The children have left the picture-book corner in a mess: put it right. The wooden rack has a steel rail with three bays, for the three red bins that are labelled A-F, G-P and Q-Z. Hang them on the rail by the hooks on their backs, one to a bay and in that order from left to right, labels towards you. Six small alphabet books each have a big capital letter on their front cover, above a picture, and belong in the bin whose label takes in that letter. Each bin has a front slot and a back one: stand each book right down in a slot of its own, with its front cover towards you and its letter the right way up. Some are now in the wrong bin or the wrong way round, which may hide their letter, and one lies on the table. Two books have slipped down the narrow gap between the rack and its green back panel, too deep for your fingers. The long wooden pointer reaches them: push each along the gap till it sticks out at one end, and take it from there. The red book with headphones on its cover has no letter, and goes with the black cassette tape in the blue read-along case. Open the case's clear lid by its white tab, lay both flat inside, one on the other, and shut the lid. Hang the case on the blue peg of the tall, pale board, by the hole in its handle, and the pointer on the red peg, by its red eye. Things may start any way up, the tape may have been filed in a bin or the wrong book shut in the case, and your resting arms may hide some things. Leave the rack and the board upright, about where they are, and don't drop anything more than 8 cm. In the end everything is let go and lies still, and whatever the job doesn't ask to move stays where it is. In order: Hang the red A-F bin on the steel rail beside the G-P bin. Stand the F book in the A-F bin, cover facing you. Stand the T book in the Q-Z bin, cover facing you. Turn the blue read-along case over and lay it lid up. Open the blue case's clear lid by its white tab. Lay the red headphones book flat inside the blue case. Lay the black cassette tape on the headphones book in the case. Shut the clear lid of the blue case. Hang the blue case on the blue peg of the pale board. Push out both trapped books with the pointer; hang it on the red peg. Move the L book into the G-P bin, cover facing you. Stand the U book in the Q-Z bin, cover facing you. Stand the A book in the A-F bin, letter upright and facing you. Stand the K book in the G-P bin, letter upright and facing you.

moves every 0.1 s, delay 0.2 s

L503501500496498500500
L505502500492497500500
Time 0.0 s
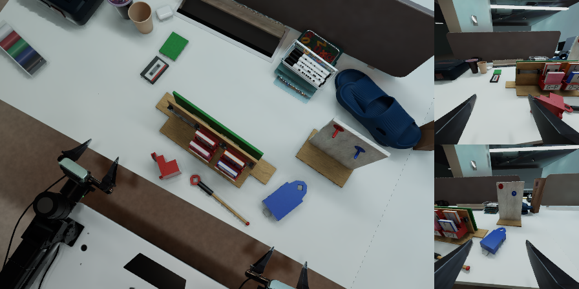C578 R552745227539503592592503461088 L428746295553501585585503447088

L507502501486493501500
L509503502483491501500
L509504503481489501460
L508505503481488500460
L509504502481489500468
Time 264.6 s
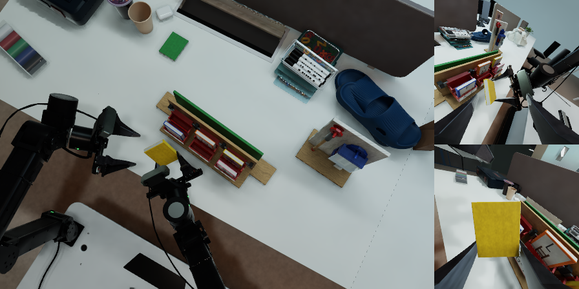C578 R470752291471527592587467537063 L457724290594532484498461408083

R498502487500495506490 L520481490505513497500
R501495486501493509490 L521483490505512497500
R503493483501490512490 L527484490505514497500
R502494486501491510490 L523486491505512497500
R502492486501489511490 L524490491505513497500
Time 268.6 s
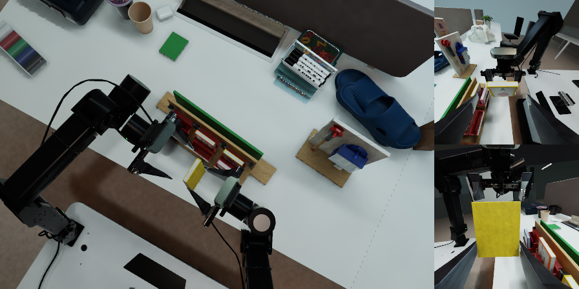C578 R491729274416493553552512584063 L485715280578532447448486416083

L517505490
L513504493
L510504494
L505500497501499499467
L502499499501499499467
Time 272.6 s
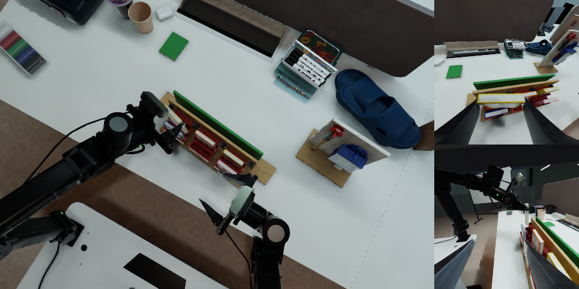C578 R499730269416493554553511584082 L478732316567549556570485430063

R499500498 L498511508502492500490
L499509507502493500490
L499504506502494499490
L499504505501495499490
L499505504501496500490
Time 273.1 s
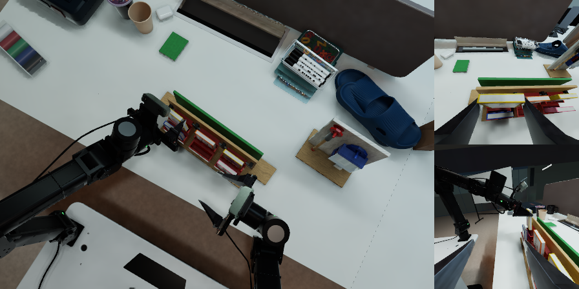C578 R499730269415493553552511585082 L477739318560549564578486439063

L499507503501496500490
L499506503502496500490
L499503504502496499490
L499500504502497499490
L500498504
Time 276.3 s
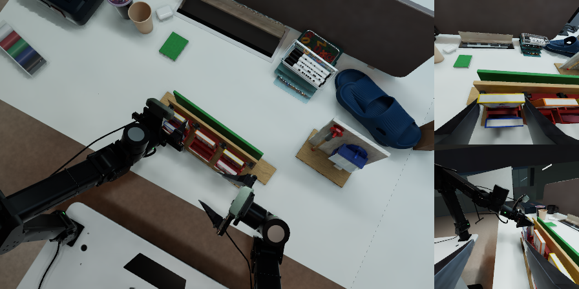C578 R499730269415493553552511585082 L477750320554548569581491442063

L501505499503500504490
L501505499503500504490
L502505499503500504490
L502505499502500503490
hold
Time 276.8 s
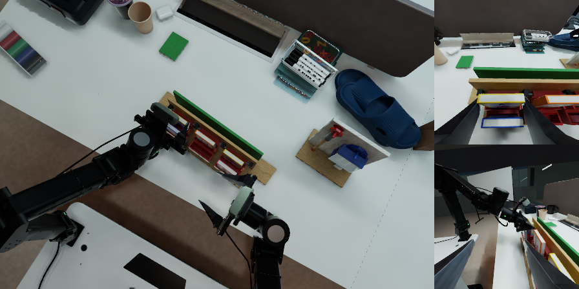C578 R499730269415493553552511585082 L478753319552548571582498442063

hold
hold
hold
L499501499500500501514
L499501499500500501512
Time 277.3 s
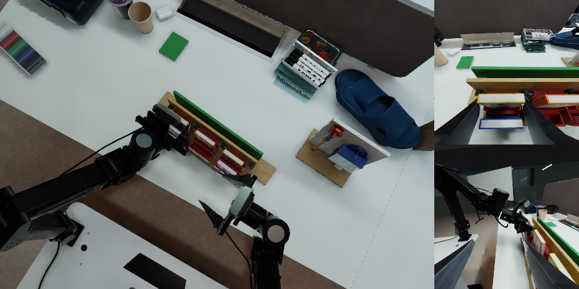C578 R499730269415493553552511585082 L478753319551548571582499442063

L499501500500500501509
hold
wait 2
L494495492
L489489485499500499500
L485484482
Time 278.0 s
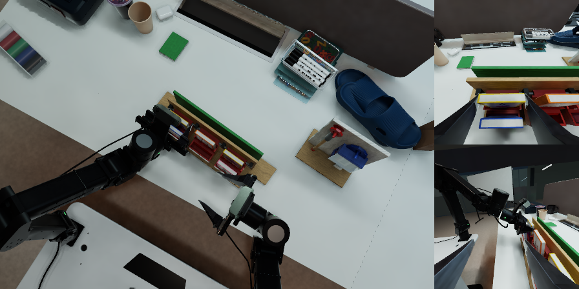C578 R499730269415493553552511585082 L478753319551548571582500442074

L484483483
L474479487499499500509
L465474491499499500509
L464479504499500500506
L469488514
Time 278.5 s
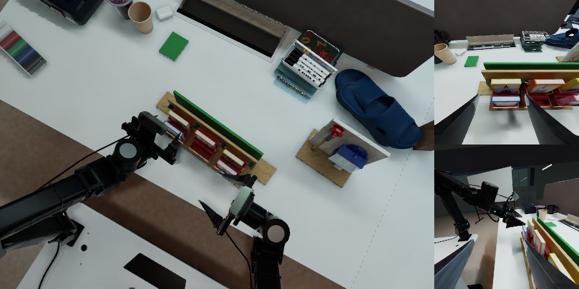C578 R499730269415493553552511585082 L467742312551547572582499443082

L472493518
L480496524
L487501530500501500500
L491506534
L496501522
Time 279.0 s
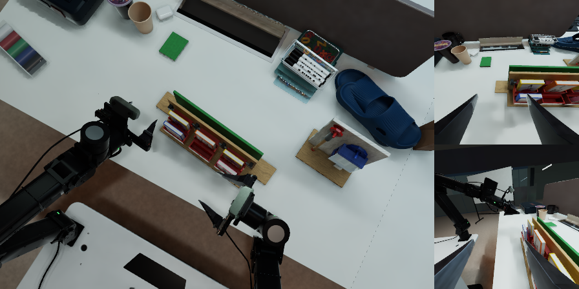C578 R499730269415493553552511585082 L454741323549549572583499444083

L499502523501502499500
L501506528501501500500
L499510535
L500504523
L502504523501501499500
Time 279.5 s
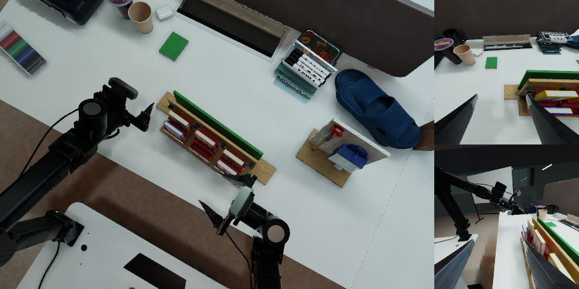C578 R499730269415493553552511585082 L451746336547551572584500445083

L504508528
L502514534500500500500
L502507522
L504506522
L506509528501501499500
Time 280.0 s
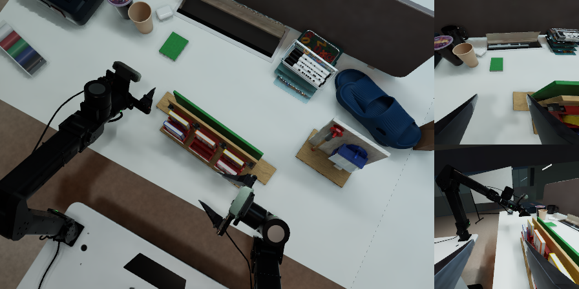C578 R499730269415493553552511585082 L450752348545553572585500447083

L505515533
L506516532500500500500
L508516532
L508518531500500499500
L506510520
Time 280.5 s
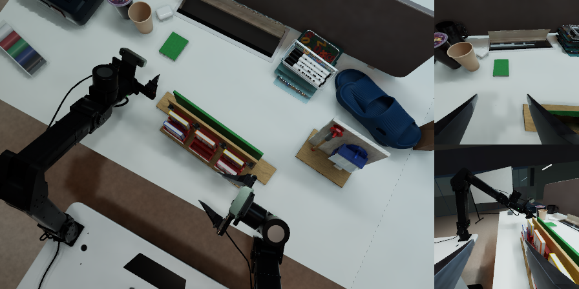C578 R499730269415493553552511585082 L452761362544554572585500447083

L507510519500500499500
L510513523
L511520524500499500500
L508514517
L508508513
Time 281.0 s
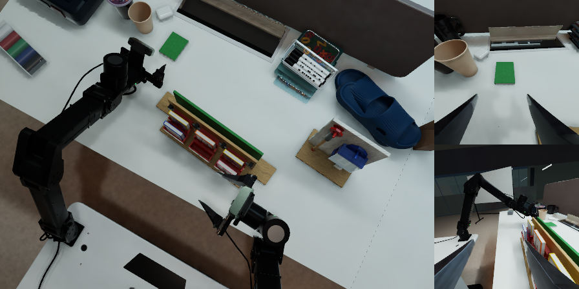C578 R499730269415493553552511585082 L455770373543555571585500448083

L509507511
L509509510
L508507508500500499500
L506504507
L505502505
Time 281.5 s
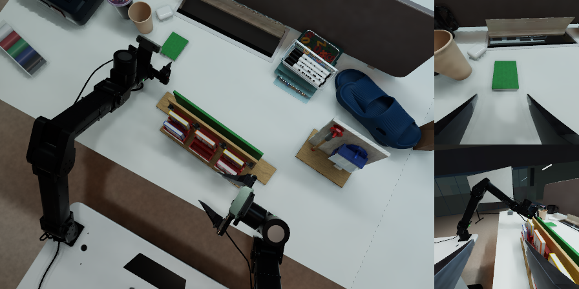C578 R499730269415493553552511585082 L458776378543556571585501448083

L505502503
L506502503
L506502503
L506502503500499499500
L505500503
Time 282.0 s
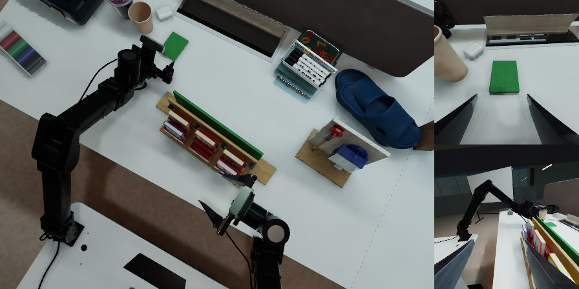C578 R499730269415493553552511585082 L460779379543556571585501448083

L503498501
L501498500
L501498500
L501498500
L501498500
L501498500
L501498500
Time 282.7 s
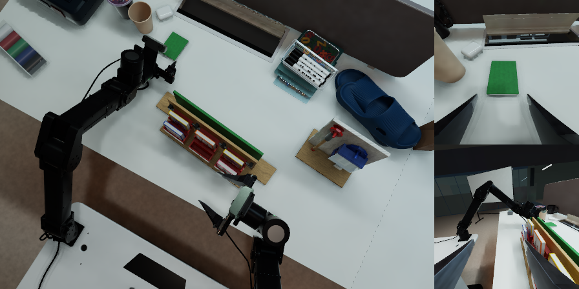C578 R499730269415493553552511585082 L461780379542556572586501449083

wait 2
L504503505
L507508511
L507512512499501500500
L506514509
L505510507499502500500
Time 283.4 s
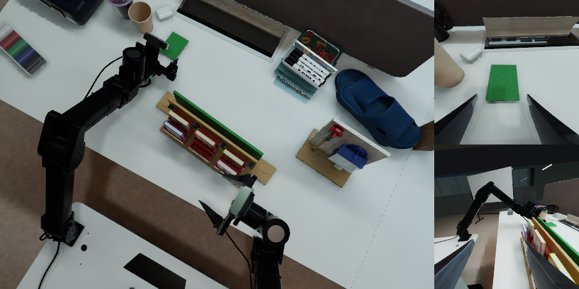C578 R499730269415493553552511585082 L463781383542555572586500449083

L504507506
L502505503500501501467
L499504501500500501467
L499503500500500501480
L499503500500500501488
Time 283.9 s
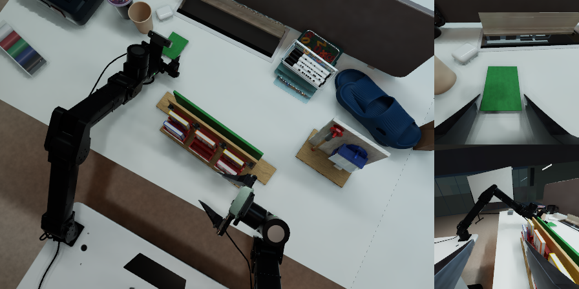C578 R499730269415493553552511585082 L464783385544555571585499448063

L499503500500500501488
L499503500500500501488
L499503500
L499503500
L499493500
L499483499
L499479499
L500476501
L501483501
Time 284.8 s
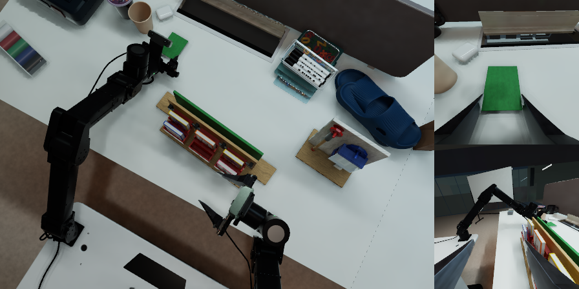C578 R499730269415493553552511585082 L464781385543557570585500448063

L500491500
L500494500
L500494500
L500494501
L500493501
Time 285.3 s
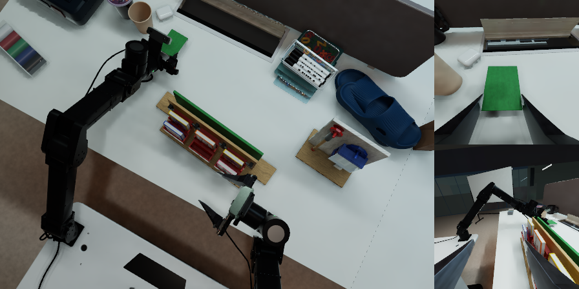C578 R499730269415493553552511585082 L464778385543557570585500448063

L500493501
L500494500
L500493501
L500493501
L500493501
L500493501
L500493501
L500494501
L500496500
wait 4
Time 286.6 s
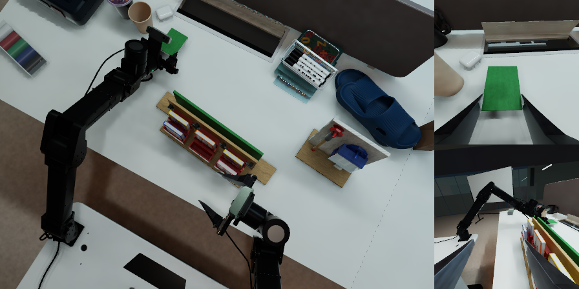C578 R499730269415493553552511585082 L464777385543556571585500448063

R498502499500504498500 L501488496498500499490
R496504498501507497500 L502475491497500499490
R494505497501511495500 L504465487496501498490
R494507497501512495500 L505463484495501497490
R494507496501513494500 L504466482493501497490
R497506499501509496500 L503481487494501498490
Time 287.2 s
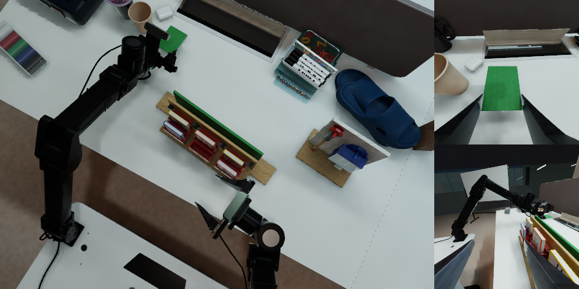C578 R497732267421496561560508579082 L465765381544557569585498448063

R497505499501509496500 L504482485494501497490
R496506497501510495500 L504480481492501497490
R494506496501512494500 L506470477492501497490
R497505499501509496500 L505476483494501497490
R498506499501510496500 L504481481493501497490
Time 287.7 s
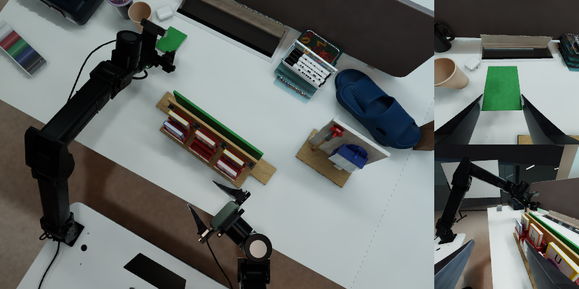C578 R494734264431501572572502569082 L466752374547561564584491447063

R497506498501511495500 L504482477490500498490
R495505498501512494500 L506474472490500497490
R498505500501509496500 L506479479493501497490
R499506500501510496500 L505484478491501497490
R498505500501511495500 L505485474489500498490
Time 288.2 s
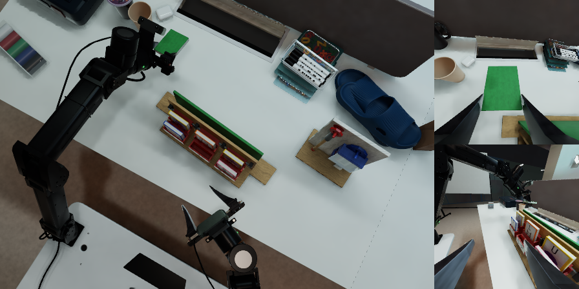C578 R491737263442504581581496558082 L469740365550565557583483447063

R497503500502513494500 L506479468488500498490
R500503500501510495500 L505483476492501498490
R500505501501510496500 L504488475490500498490
R499505501501511495500 L505489471488500499490
R498505501501512494500 L507483465487500498490
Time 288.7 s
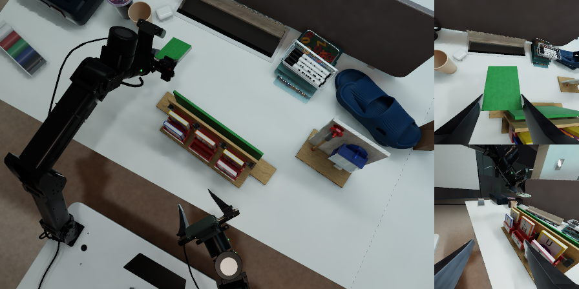C578 R490739262455507589588490546082 L471732355552570549583474450063

R501503502501509496500 L506488473490500498490
R501504503501510496500 L504491473489500499490
R500504503502511495500 L505492469488499500490
R499504503502513495500 L508490462486500500490
R501501503502510496500 L506496471488500500490
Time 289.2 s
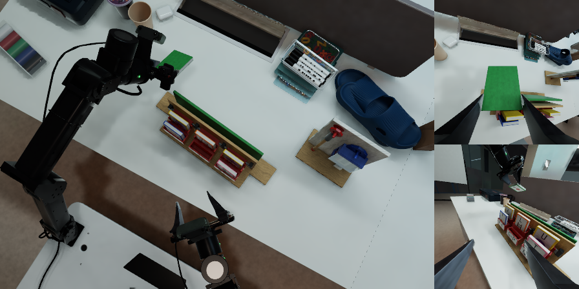C578 R488742263469509595593482532082 L473723342553575539582466454063

R501500504502510496500 L504498471488499500490
R500500505503511496500 L505500467486498501490
R500502505503512495500 L508496460485499502490
R501500504502509497500 L506498471489499501490
R501498505502509497500 L505505471488498502490
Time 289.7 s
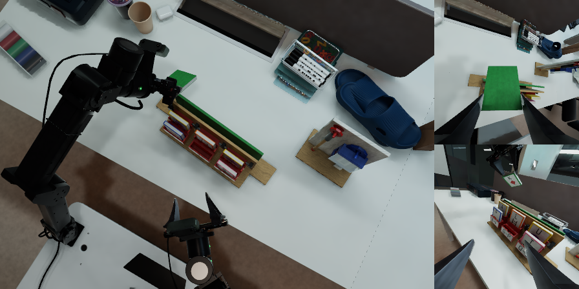C578 R487745264485510598595475517082 L477717327553580527582459460063

R501500506502510496500 L505506467486498503490
R501503506502512495500 L507502459485498503490
R501500504502509496500 L505503470489498503490
R501499503502508497500 L504509471488498504490
R501499503502508498500 L505511467487498504490
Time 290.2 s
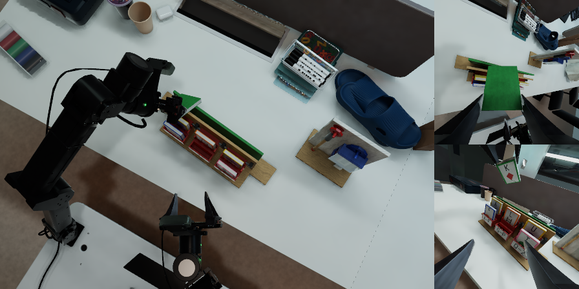C578 R487747266500509600595468503082 L480716312551585515583455468063

R500501503501508497500 L507513460486498505490
R501499502501506498500 L505509471489498503490
R501499502501505498500 L504512473490497504490
R500499501501504499500 L504517470489496505490
R499499501501504499500 L507520464489497505490
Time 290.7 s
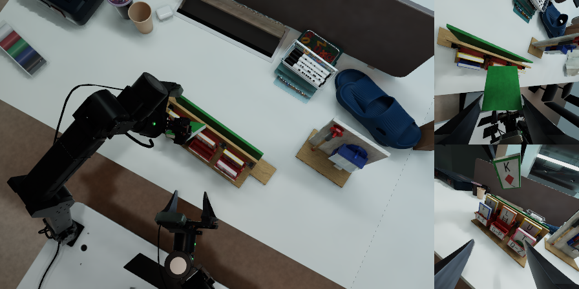C578 R487748267509508599593464494082 L482720300547588504586455475063

R500499501501503499500 L505514476492497503490
L505518479493497503490
R500498500 L505525477492497504490
R500498500 L506528474492498505490
L504520482494498503490
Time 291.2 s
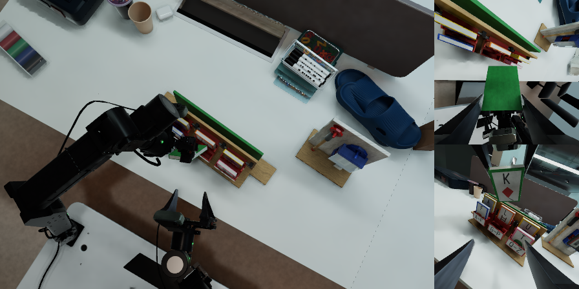C578 R487748267513507599592463491082 L484729286541591493590459484063

R500498500 L503518487495498502490
L503518490496498502490
L503518490496498503490
L502515491496499502490
L501512493497499502490
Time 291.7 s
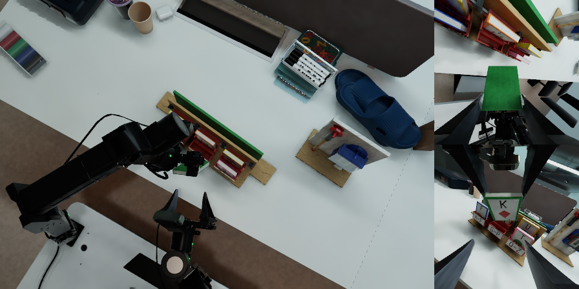C578 R487748267513507599592463490082 L486737280538592489591461488063

L501509495497499501490
L500508495497499501490
L500509495497499501490
L500510495497499502490
L500510494498499502490
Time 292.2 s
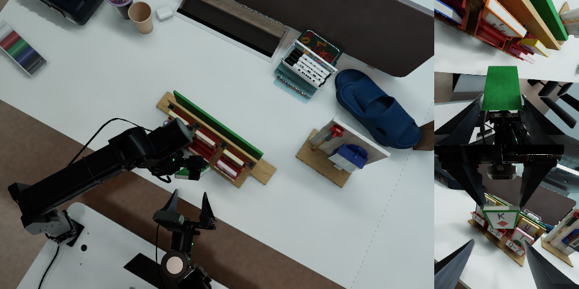C578 R487747267513506599592463490082 L486741278537592487592462489063

L500509495498499502490
L500506497
L499503498
L499503498
L499503498
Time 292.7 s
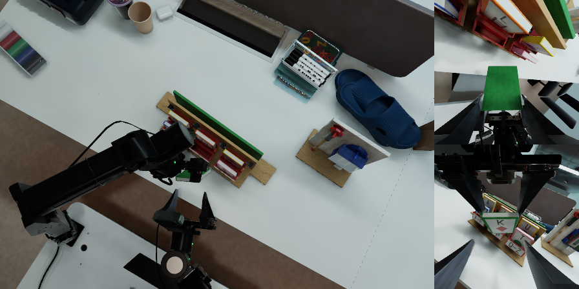C578 R487748267513506599592463490082 L487743277536592486592462490063

L499504498
L499503498
L499503498
L498503498
L498504498
L498504499
L499503499
L499503499
L498503499
L498503499
L498503499
L499503499
L498503499
L498503499
L498504499
L498503499
L498503499
L498504499
L498504498
L498503499
L499503499
L499503499
R502499511501500500500 L499503499
R504499521 L498503499
R504499526502499499500 L498503498
R503499525 L498503499
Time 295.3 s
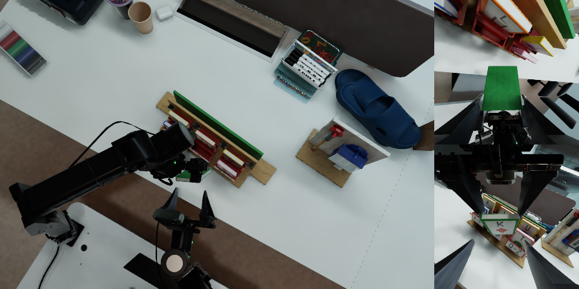C578 R488747271514506599592463489082 L487743277537592486592462490063

R501499519 L498503499
R500498513501499499500 L498503499
R499501507501499499468 L498503499
R500501503500499499468 L498503499
R499499501500499500480 L499503499
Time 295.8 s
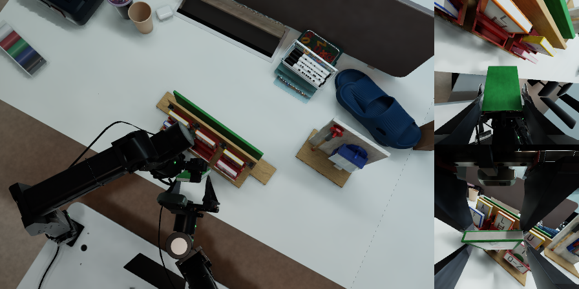C578 R489747279514504599592462488076 L487743277536592486592462490063

R500499500500499500488 L499503499
R500499500500499500488 L499503499
R500499500500499500488 L499502499
L499502499
L499502499
L499502499
L499502499
L499501499500500500520
L499500500501501500520
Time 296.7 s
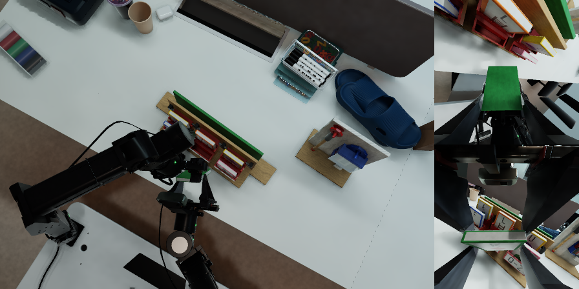C578 R489748279513504599592462489063 L487743277536592486592462491063

L495488502501501500515
L491475504
R500502500499503503490 L483471509502501500500
R499504500498505505490 L477474514503502501500
R498504500498505506490 L480480512503502501500
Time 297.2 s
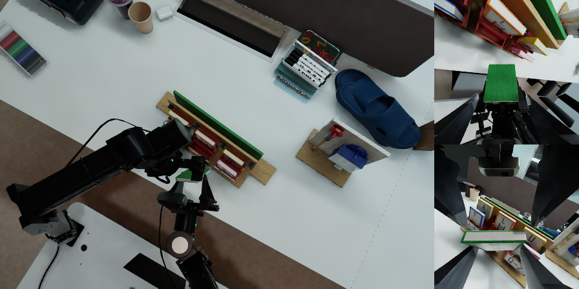C578 R489747279513504599592462489063 L484736279537592487592462490082

R498507499497506508490 L479486516506503500500
R497509499496508509490 L476491522510504501500
R496511498495509510490 L473491528512505501500
R498509498497507507490 L481494519509504501500
R500508499497507508490 L482495519509505500500
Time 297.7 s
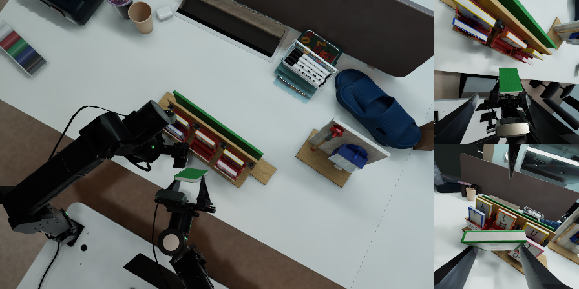C578 R487749279522510597595473482063 L474729288536593496592464484082

R500507501496508509490 L479494523511505500500
R499507502495509511490 L474493530513505500500
R500506501496507507490 L483494521510504500500
R503504503497507507490 L484495520510505500500
R504502506497508509490 L481495524511505501500
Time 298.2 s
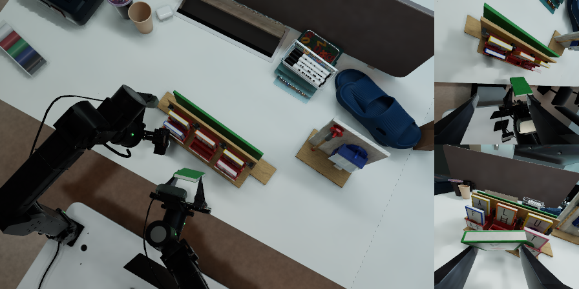C578 R486751279529519594595484474063 L463727299535593509591468475082

R504502509496510511490 L475493531513505501500
R504505505496508507490 L484495520509504500500
R507504509495509508490 L485495520509504500500
R510501516495511511490 L482495523510505500500
R509500514496509509490 L485495520508504500500
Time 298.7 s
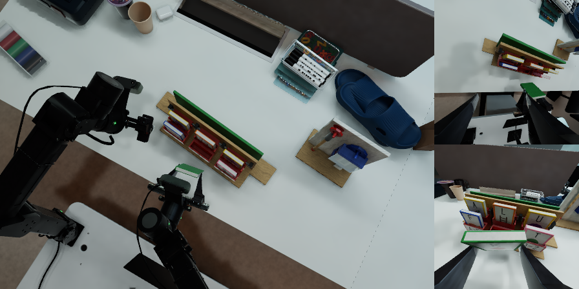C578 R487751283535528589593495465063 L455725308535592519590472467082

R510504514495508508490 L491496513505503500500
R508504517495508509490 L495497509503502500500
R509501518496508509490 L495497509
R506503510497506506490 L498498505
R504505508497504504490
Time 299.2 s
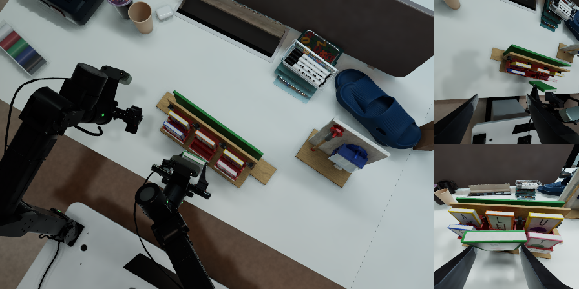C578 R491749292542539582587507452063 L449723315535590526590476463082

R504506508497504504490
R506505509497505504490
R505504507497504504490
R504504506498504503490
R504506504498503503490
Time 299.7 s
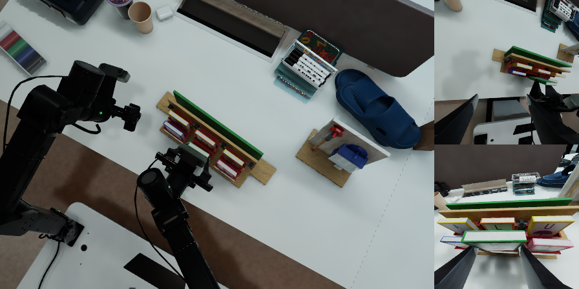C578 R493751297543545578584512447063 L448723315535590525590476463082

R503509503498503503490
R503509502498503502490
R501505501
R501502500
hold
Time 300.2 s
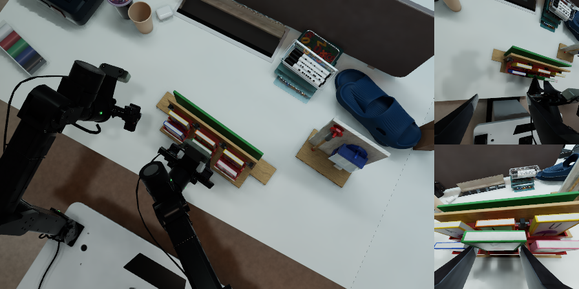C578 R494753298544548576581514444063 L448723315535590525589476462082

hold
R501502499
hold
hold
hold
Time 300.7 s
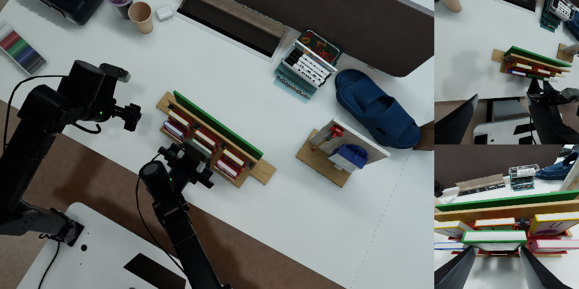C578 R493753298544549575581514443063 L448723316535590525589476462082

R501504500
R501509500
R501511500
R502510500
R504505498
R506502497
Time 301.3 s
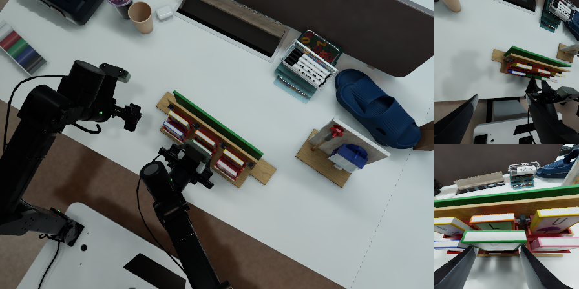C578 R494757298544549575581513443063 L448723316535590525589476462082

R505503498
R503503500
R501507501499501498490
R500509501497501496490
R499511501496501494490
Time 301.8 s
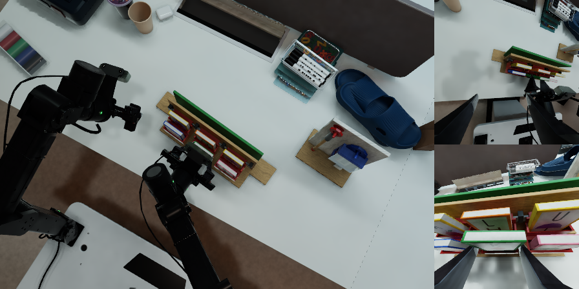C578 R494759298545549575581514443063 L448723316535590525589476462082

R499508501497501494490
R499506501497501494490
R499505501497500494490
R500503500498500495490
R500504500498500496490
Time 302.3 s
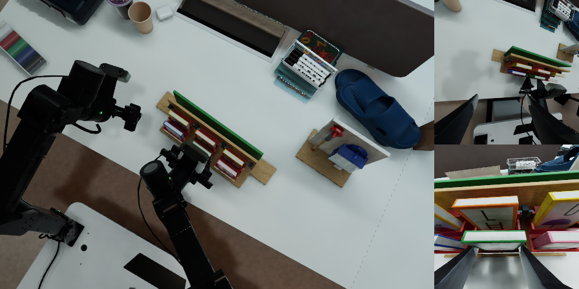C578 R494764298548550572581506442063 L448723316535590525589476462082

R499504501498501495490
R500502501498501496490
hold
hold
hold
